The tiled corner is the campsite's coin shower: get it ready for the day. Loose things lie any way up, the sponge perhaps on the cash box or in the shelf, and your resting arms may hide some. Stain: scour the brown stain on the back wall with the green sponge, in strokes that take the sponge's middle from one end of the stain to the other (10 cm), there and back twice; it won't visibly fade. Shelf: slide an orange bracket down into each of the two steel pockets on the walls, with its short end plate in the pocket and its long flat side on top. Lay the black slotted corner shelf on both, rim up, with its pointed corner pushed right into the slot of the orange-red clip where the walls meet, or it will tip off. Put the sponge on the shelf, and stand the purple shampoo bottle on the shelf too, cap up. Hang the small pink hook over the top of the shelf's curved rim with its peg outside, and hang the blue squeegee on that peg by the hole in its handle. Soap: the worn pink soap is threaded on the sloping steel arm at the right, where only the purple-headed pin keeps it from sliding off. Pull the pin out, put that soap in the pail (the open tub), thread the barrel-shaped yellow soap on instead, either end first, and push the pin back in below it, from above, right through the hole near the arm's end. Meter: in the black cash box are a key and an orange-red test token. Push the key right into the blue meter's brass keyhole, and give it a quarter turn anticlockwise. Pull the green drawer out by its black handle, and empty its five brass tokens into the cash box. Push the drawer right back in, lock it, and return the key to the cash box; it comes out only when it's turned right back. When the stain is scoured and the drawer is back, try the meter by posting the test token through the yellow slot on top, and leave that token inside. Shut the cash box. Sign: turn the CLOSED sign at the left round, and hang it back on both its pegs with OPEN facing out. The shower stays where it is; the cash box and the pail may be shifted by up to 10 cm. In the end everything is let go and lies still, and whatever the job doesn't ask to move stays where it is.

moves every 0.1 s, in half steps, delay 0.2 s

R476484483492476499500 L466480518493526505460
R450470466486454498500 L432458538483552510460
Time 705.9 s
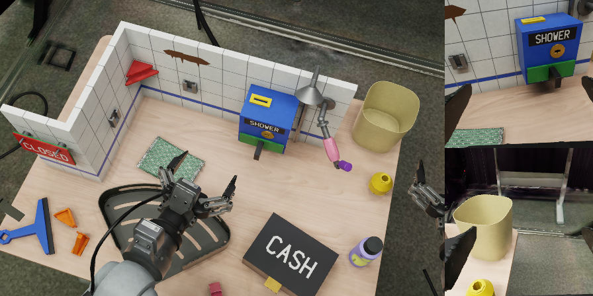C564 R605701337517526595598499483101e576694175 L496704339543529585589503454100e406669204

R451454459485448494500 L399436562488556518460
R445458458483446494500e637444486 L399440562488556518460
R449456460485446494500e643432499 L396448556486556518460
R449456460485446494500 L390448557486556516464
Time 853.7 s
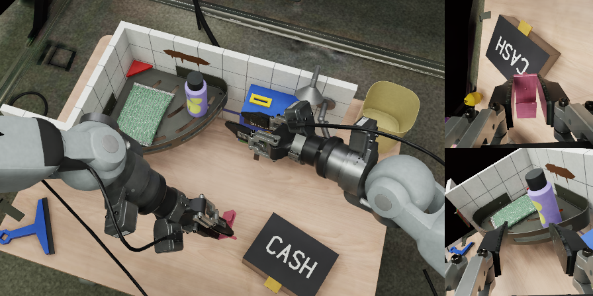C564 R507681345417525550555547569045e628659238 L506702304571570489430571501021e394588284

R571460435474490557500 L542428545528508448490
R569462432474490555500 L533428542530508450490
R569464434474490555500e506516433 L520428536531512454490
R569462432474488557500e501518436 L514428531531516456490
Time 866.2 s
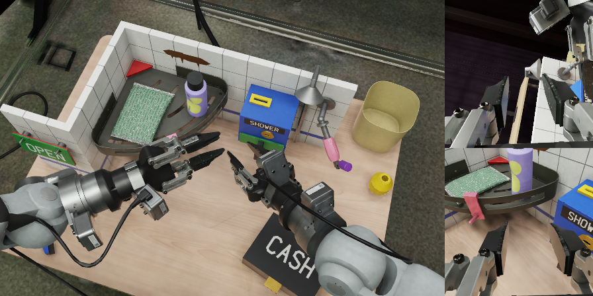C564 R509696341452547574585504553042e621670232 L503669329590494544519594473033e380611262

R626482524457490481500e592240580 L599576486475474475500
R640500526457492475500e555216574 L599578486475474475500
R644512524455492473500e502222568 L598580491477474475500
R654522528455494473500 L597582489477474475500e608672473
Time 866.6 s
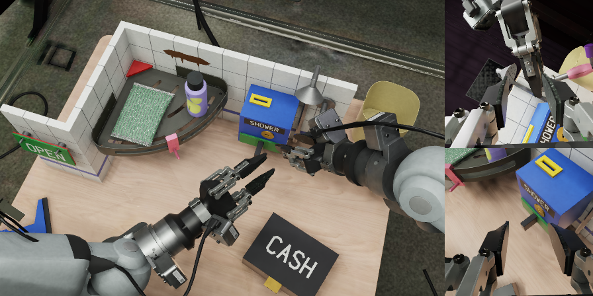C564 R530692341452573548580514559042e635635244 L523684327577487563543583464033e390643271

R652528527455494475500 L596582493475472475500e621660452
R601518522476500483500e427374549 L592582497475470475500
R555504520497504488500e460436519 L594580497477470476500
R510500501 L554552498486482487500
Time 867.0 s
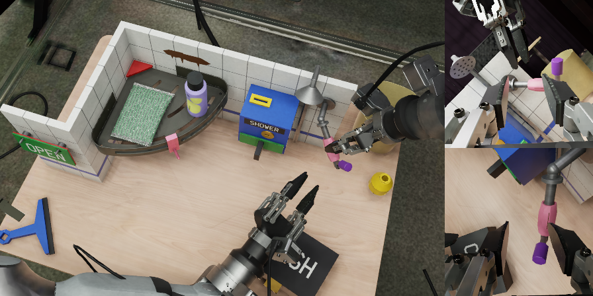C564 R557697345463591518579521558042e628591258 L546701326557486581568563462033e414678267

L514520498
L493506507
hold
hold
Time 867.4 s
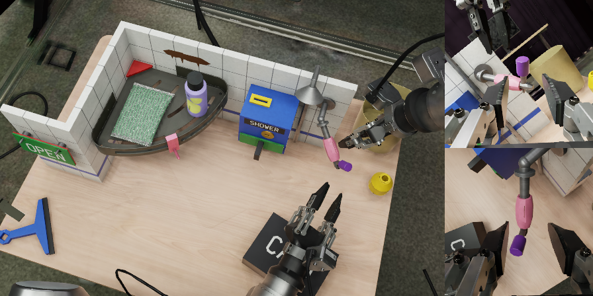C564 R558698345464592518579520558042e624585260 L553708325550488586574557464033e428689261

hold
hold
R490524501 L509496521502500502500
R484542502 L519494538502498504500
R488542497 L520492536502498504500
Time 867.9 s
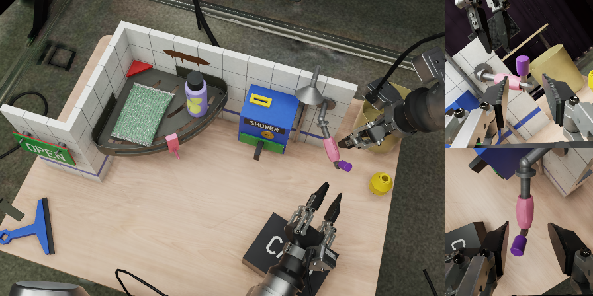C564 R557698345463591518579521558042e623585260 L553708326550488586574557464033e429689262

R492534501e471486524 L517494528
R493530505e461476527 L515498524502498502500
R500526502 L513496523
R502518502 L512496517
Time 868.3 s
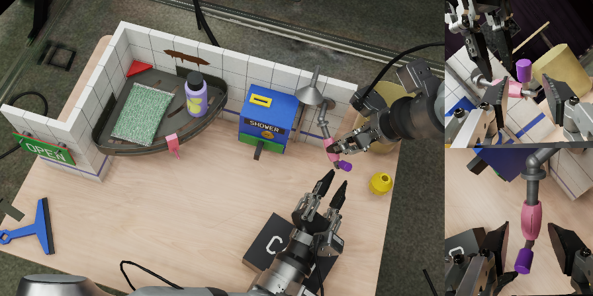C564 R553706345463591517579521558042e620586264 L557707333549488586573559467033e432689264

R496516502 L508498515
R494518501e472484517 L510496513
R496516502e466480520 L510496513
R502514502 L510496513
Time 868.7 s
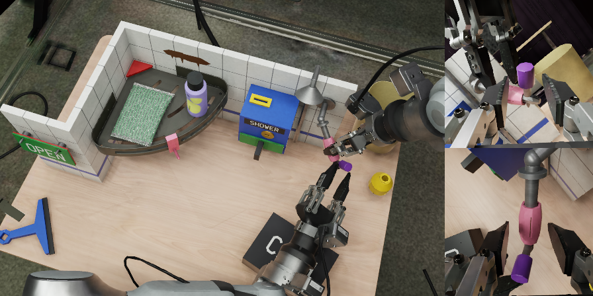C564 R553709346463591518579521558042e617585267 L558707336548488587574559467033e434690266

R500514504 L508498513
R498510500 L505498507
R500506498 L504498502
Re490494503
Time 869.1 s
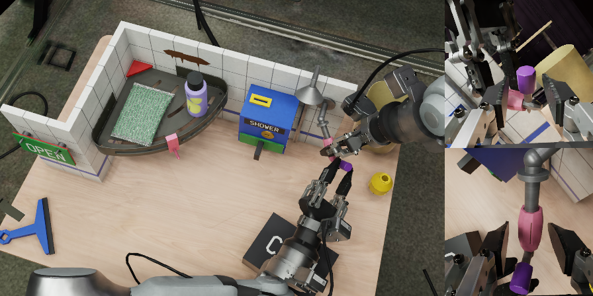C564 R552711346463591517579521558042e612583270 L559706339548488587574559467033e435690267

R502502500500500500460e492494503 L502500500500502500467
R502502500500498500460 L502500500500502502467
R502502500500500500469 L502500500500500502478
R500500498500500500476 L500500500500500500483
